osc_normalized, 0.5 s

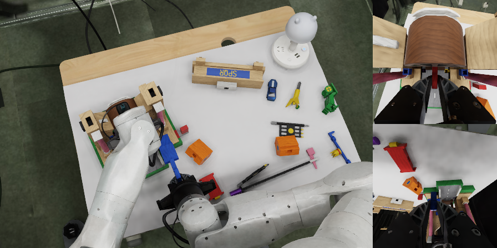R 300 -75 155, 63 5 -77, -10 99 -1, 12. L 448 13 130, 32 7 -94, 20 -98 -1, 10. Camera 83 -37 1230, 31 -8 -95, -26 -96 0

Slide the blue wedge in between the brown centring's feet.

[0.137, 0.258, -0.093, 0.002, 0.045, 0.104, 1.00, 0.000, 0.000, 0.000, 0.000, 0.000, 0.000, 1.00]
